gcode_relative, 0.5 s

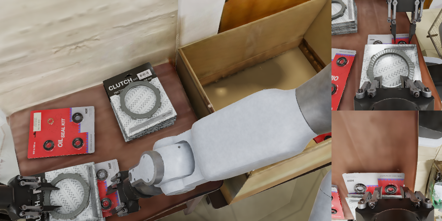R 236 95 34, -8 52 -85, -99 -15 0, 41. L 256 219 51, 5 -58 -82, -99 -14 3, 41. Camera 119 -29 875, 38 -4 -93, -9 -100 0

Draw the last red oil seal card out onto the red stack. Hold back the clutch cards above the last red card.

T1 G91 G1 X0.0 Y0.4 Z0.3 A0.0 B0.0 C0.0 S37.6
T2 G91 G1 X0.3 Y-0.3 Z0.2 A0.0 B0.0 C0.0 S42.5
